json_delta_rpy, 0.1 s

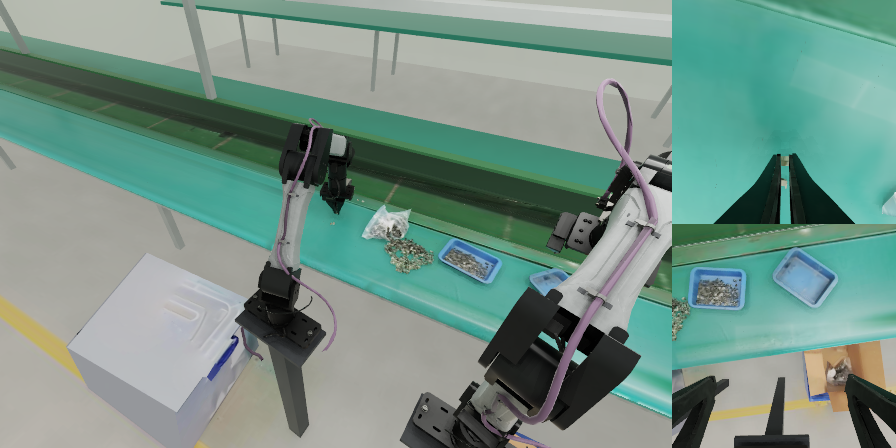R 271 -275 307, 48 1 -88, -2 -100 -2, 90. L 414 349 28, 1 0 -100, 36 -93 0, 6. Camera -301 -134 736, 62 42 -67, 57 -82 0

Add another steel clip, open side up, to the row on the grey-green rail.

{"left": {"position": {"x": 18.2, "y": 1.9, "z": -0.1}, "rotation": {"roll": 0.8, "pitch": -2.0, "yaw": -2.2}, "grip": 0.02}}
